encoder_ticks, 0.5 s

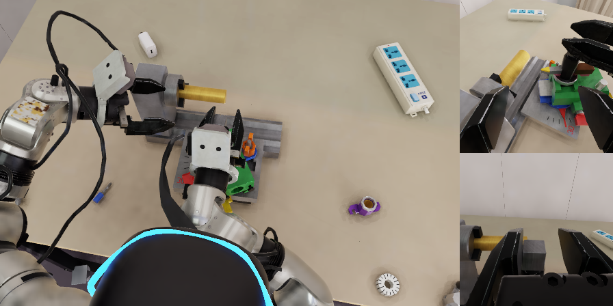R joints -52 -3 48 -8 35 29 -66, 359 61 208, 99 11 4, 11 -99 4, 35. L joints -52 67 -15 8 -50 40 -58, 348 162 207, 49 -76 -43, -84 -55 2, 70. Camera 46 -38 710, 44 13 -89, 28 -96 0
1459,2015,2598,1961,2450,2376,1294,35,1456,2810,1872,2140,1483,2498,1392,70

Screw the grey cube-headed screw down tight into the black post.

1483,1735,2544,1888,2607,2269,1818,38,1456,2810,1872,2140,1483,2498,1392,70
